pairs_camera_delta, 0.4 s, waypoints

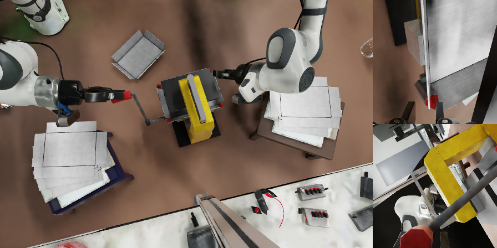R -201 -89 745, 99 2 15, -14 -29 95, 34. L 123 -193 937, -59 -21 78, -81 13 -57, 24. Camera 1078, 0 -21 -98

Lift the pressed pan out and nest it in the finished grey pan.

R: position x=+2 y=+9 z=-3 rotation rx=+0.6 ry=-0.3 rz=-0.9 grip=+13 | L: position x=-13 y=+12 z=+19 rotation rx=+0.5 ry=+0.1 rz=+0.5 grip=-1
